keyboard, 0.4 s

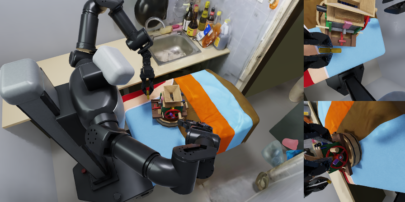R 177 953 527, -25 68 69, -95 -29 -6, 39. L -29 952 721, 2 88 -47, -100 -2 -9, 15. Camera 1146, 0 82 57, 100 0 0

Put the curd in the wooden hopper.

L> d45 r81 s17 i2 e5 l1 x3
